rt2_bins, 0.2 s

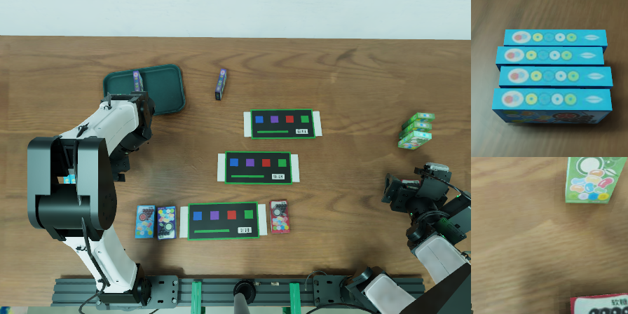R 260 -408 69, 79 -15 -59, -17 -98 2, 81. L 300 373 79, -20 74 -64, 97 26 -1, 89. Camera 65 32 799, 33 -1 -94, 0 -100 1

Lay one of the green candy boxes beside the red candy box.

0 131 120 128 129 123 128 24 128 128 128 128 128 128 0
